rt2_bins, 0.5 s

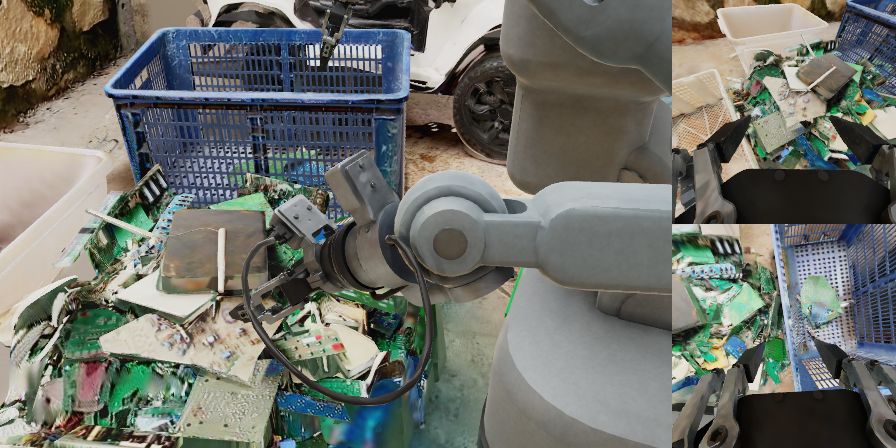R 471 -317 390, 28 1 -96, 19 -98 5, 72. L 287 326 354, 75 -24 -61, -28 -96 4, 101. Camera -33 914 859, 31 -79 -53, -93 -37 0

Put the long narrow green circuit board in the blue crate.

0 101 177 111 128 124 130 106 128 128 128 128 128 128 0
